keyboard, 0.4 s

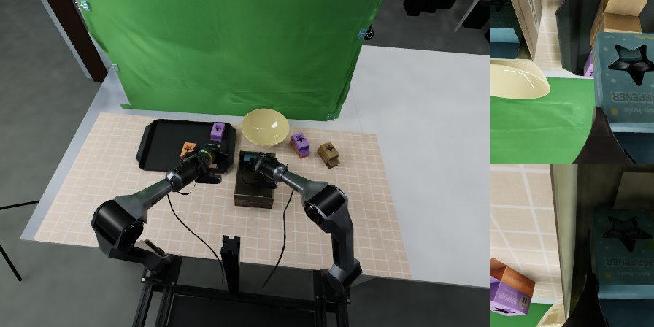R 95 901 568, 9 85 51, -100 6 8, 53. L -110 785 549, 6 70 72, -100 2 7, 45. Camera 982, 2 84 54, 100 -2 0

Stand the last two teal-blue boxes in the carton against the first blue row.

R> d3 r35 w2 i6 j2 x1 L> d2 x3
